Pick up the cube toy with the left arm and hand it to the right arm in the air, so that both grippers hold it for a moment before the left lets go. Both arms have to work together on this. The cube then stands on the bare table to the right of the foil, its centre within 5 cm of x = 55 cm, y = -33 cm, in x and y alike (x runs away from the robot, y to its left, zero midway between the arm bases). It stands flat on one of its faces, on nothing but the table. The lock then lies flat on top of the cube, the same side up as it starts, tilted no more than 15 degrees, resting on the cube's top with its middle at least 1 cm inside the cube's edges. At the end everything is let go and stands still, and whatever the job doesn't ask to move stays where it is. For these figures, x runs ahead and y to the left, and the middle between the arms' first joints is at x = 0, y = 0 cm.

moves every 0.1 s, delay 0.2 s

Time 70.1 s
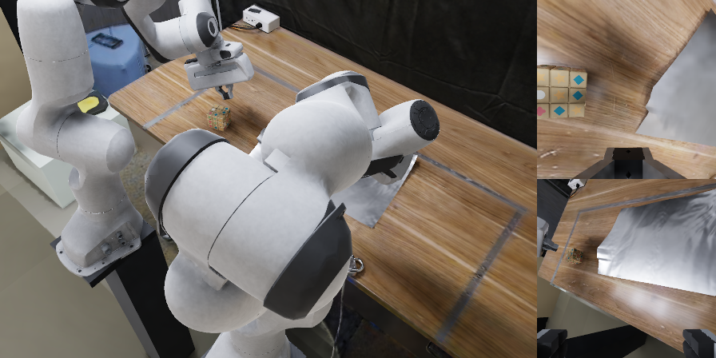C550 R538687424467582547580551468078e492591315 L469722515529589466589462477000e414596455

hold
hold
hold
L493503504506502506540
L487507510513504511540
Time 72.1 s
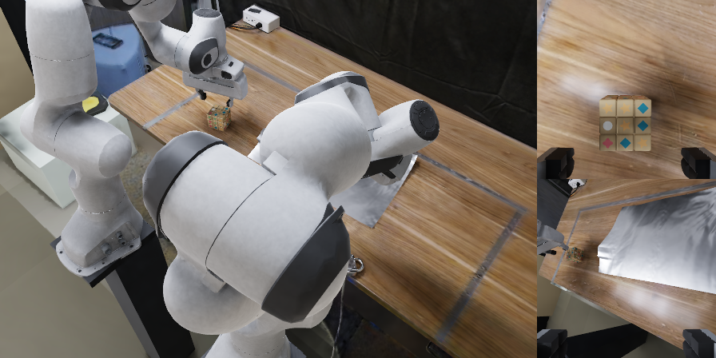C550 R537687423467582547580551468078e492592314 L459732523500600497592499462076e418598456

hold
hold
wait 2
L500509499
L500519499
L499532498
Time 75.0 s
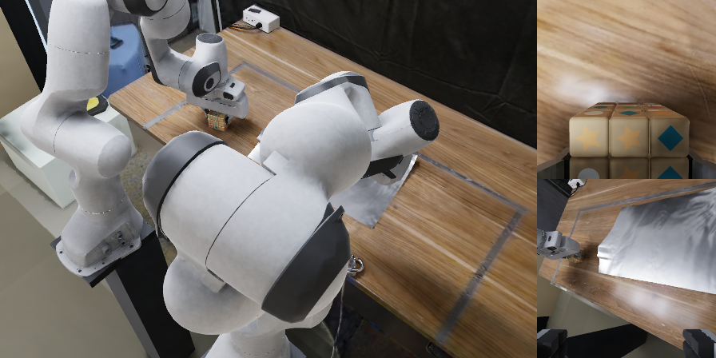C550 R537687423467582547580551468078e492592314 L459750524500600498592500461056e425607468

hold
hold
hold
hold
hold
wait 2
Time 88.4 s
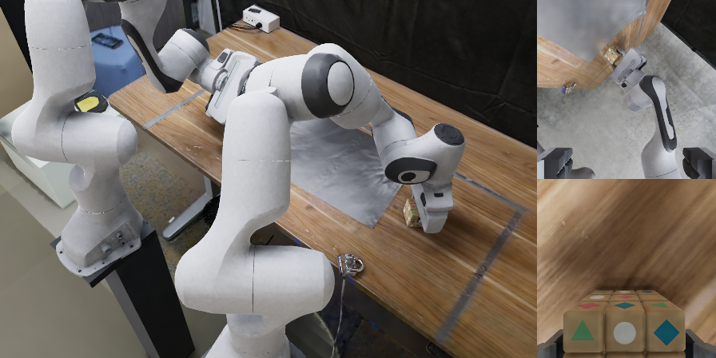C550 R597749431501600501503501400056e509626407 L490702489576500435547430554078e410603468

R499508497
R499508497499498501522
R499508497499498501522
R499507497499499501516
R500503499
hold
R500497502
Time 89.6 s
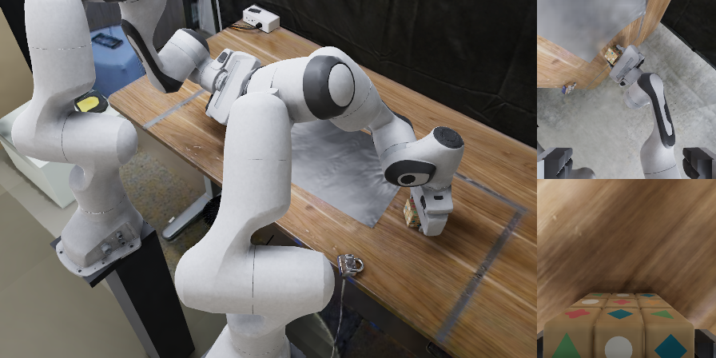C550 R598752431501600500504500400077e509627408 L490702489576500435547430554078e410603468

R491453496
R470455481
R449461466
R428475451
R416485443
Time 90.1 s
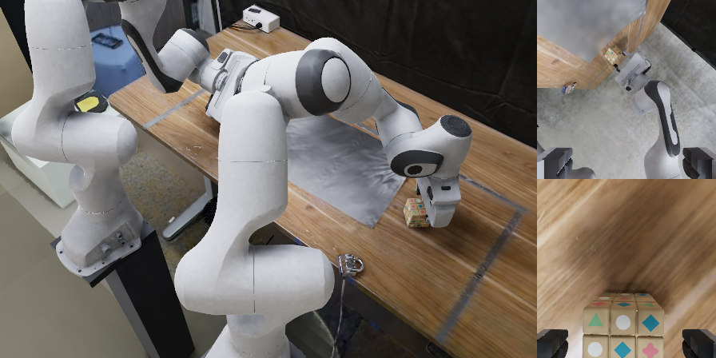C550 R598741430502600501505501400077e506621404 L490702489576500435547430554078e410603468

R410493439
R409497438
R414498441
R419499445
R429499453
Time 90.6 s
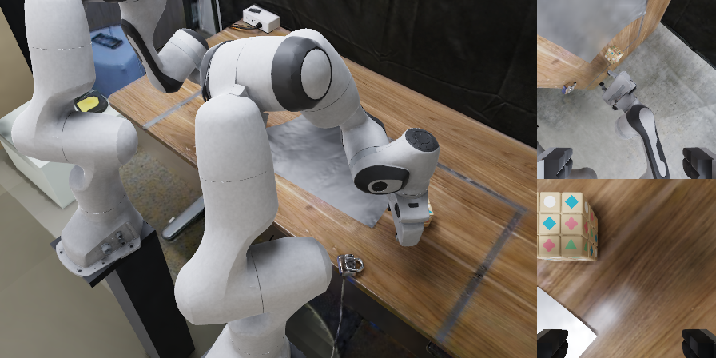C550 R574738412502600499504499400077e496605390 L490702489576500435547430554078e410603468

R437500460502500502500
R449500470502500502500
R458501478502500502500
R470501487
R480501492
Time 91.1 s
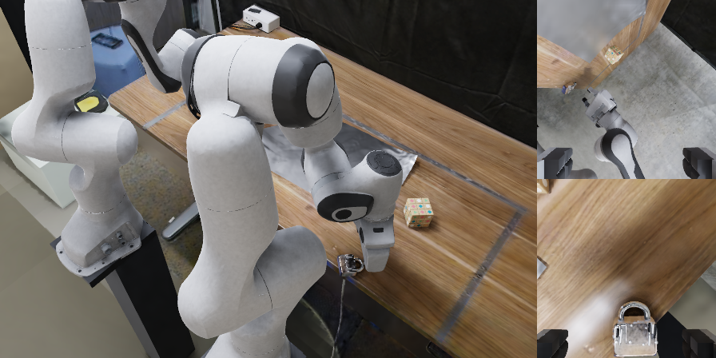C550 R555738398502600498504498400077e493595375 L490702489576500435547430554078e410603468

R487501495
R490500496
R491501496
R491501497
R491501497
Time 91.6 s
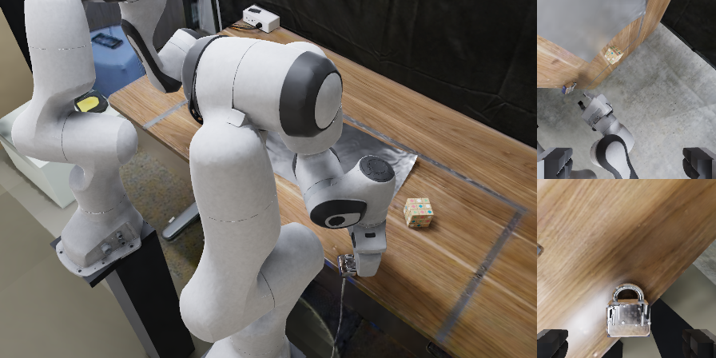C550 R550738395500600500504500400077e495593369 L490702489576500435547430554078e410603468

R494501498
R497500499
hold
hold
hold
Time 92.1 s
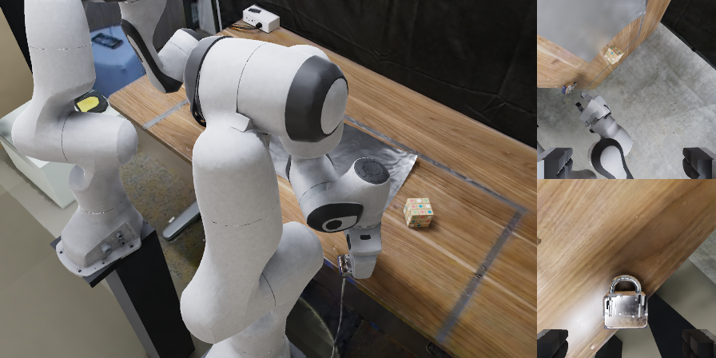C550 R547738394500600500504500400077e496592366 L490702489576500435547430554078e410603468

hold
hold
R501510501
R501520501
R502532501e505526556
R504543499e506536570
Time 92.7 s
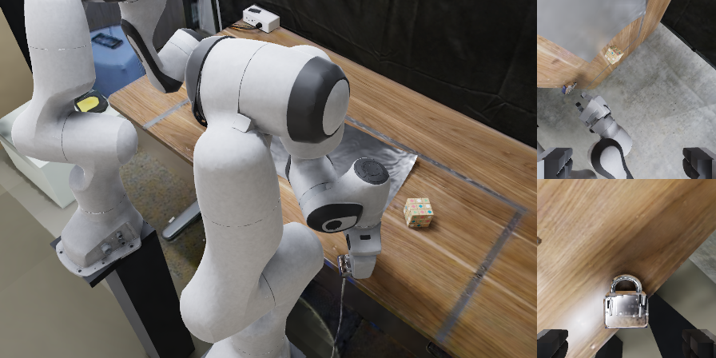C550 R547738395500600500504500400077e497593368 L490702488576500435547430554078e410603468

R505547499e507540574
R505549499497498501500
R504543500497498501500
R503535502498498502500
R502525503
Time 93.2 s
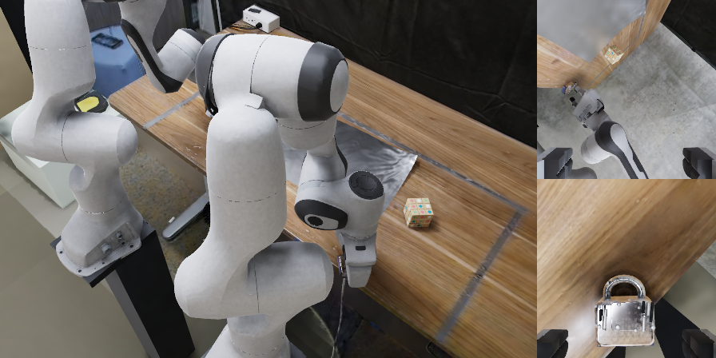C550 R547748394502600501503501400077e499599382 L490702488576500435547430554078e410603468

R501518504
R500513504
R499510504
R498509503501499502494
R498509503501499502494
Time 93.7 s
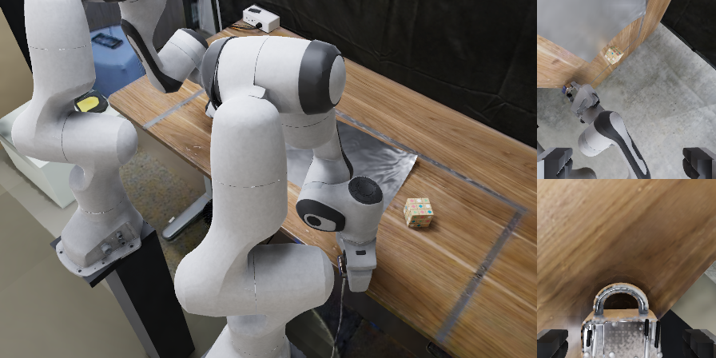C550 R548753394502600499504499400077e499605390 L490702489576500435547430554078e410603468

R499509502501499502489
R500507501500500501489
R501504500500500500494
R501502500500500500489
R500500500500500500489
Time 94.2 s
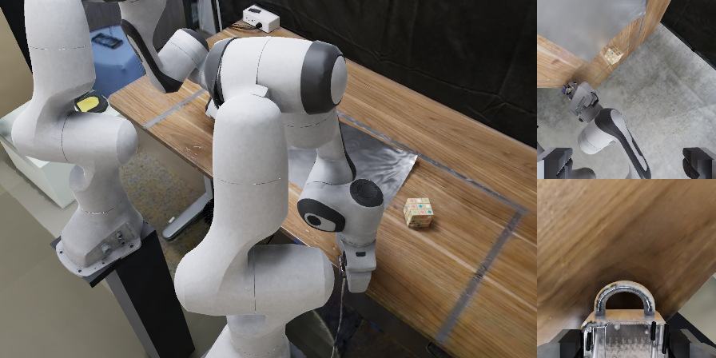C550 R547755395500600500504500400055e500606391 L490702489576500435547430554078e410603468

R499499500500500500489
R499499500500500500494
R499499500500500500494
R499499500500500500494
R499499500500500500504
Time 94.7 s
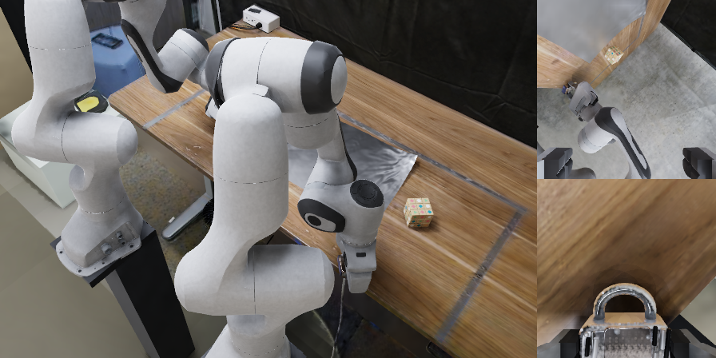C550 R548756395500600500504500400051e500607392 L490702489576500435547430554078e410603468

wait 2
R499491500
R499483500
R502468502
R503453503
R509440512
R512434521504503501500
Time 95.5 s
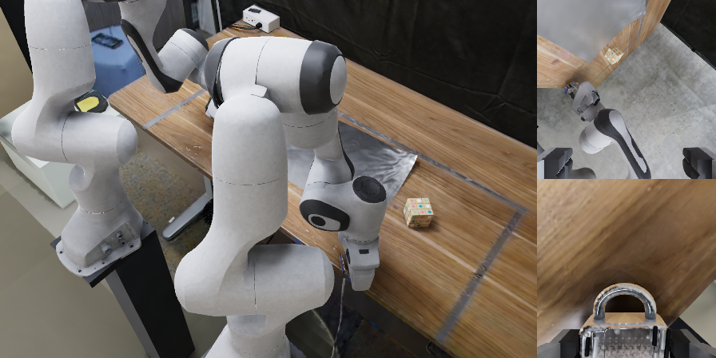C550 R550753395500600497506497400051e500605389 L490702489576500435547430554078e410603468

R521440534505503502500e499465431
R530448544504504504500e501480457
R542460553503504504500
R553471558502503503500
R557483554
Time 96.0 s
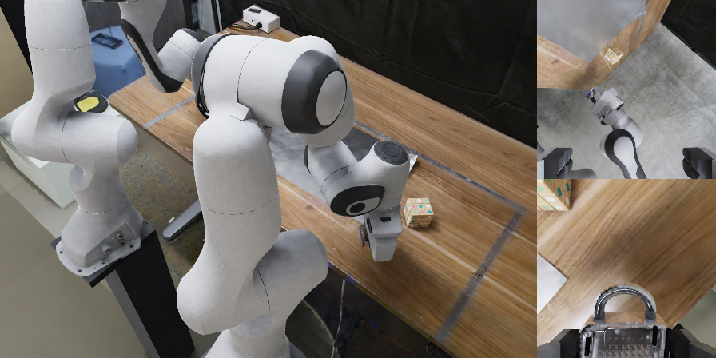C550 R561734405502600500505500400051e497595373 L490702489576500435547430554078e410603468

R558493549497502500500
R550501542496501500500
R544506537496500499500
R534508530496500499500
R527507524
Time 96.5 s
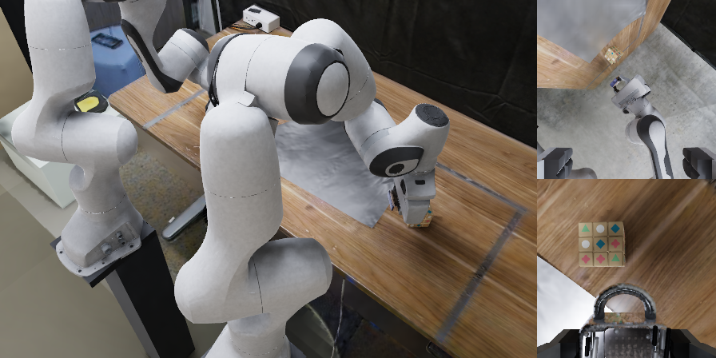C550 R578726423499600503502503400051e500599381 L490702489576500435547430554078e410603468

R518504515e508514516
R511501509e507507507
R507499504
R504497502
R503496502
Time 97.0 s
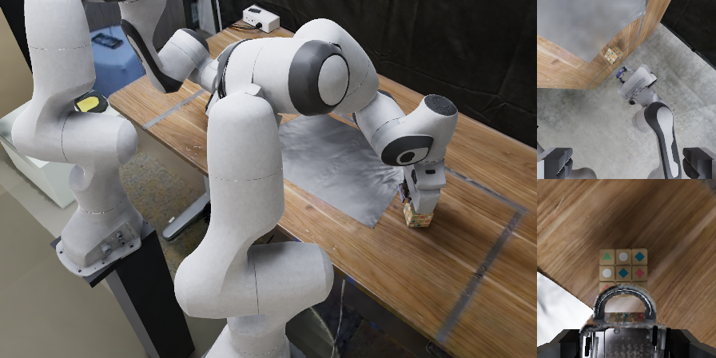C550 R587729431501600499503499400051e502606391 L490702489576500435547430554078e410603468

R502496502
R502496502
R501497501
R500498500
hold
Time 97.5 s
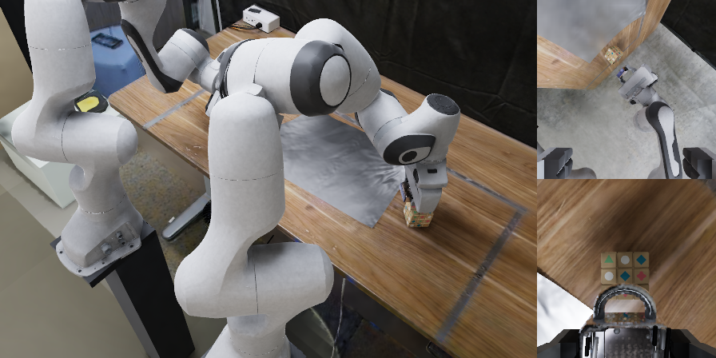C550 R588728431500600500502500400051e503606391 L490702489576500435547430554078e410603468

hold
hold
R508505500
R516511500
R524521500
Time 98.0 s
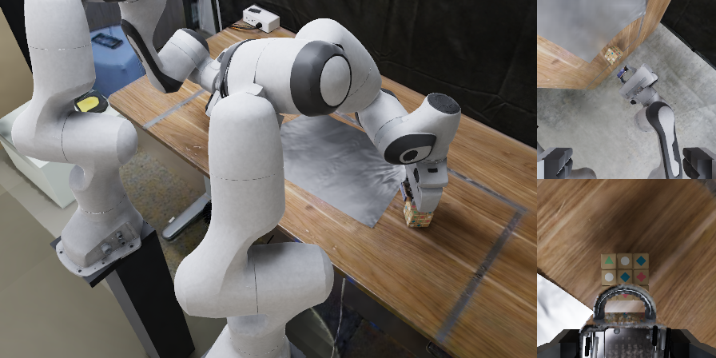C550 R588728431500600499502499400051e504607391 L490702489576500435547430554078e410603468

R529530499
R524536500
R517539502
R510534503
R506527505
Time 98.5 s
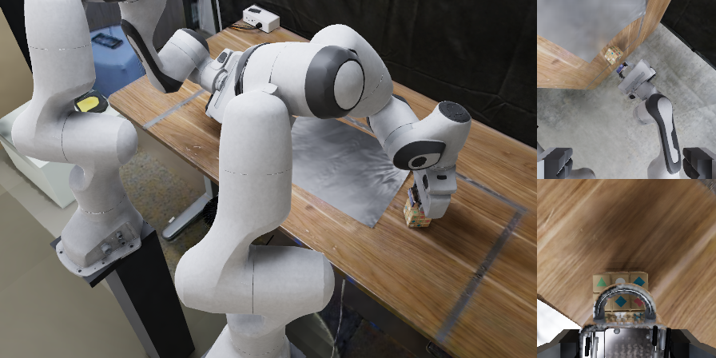C550 R594734430499600499501499400051e509611394 L490702489576500435547430554078e410603468

R506518505501498498500
R506510504502498497500
R507506502502498497500
R506504501503499498500
R506504501502499498500
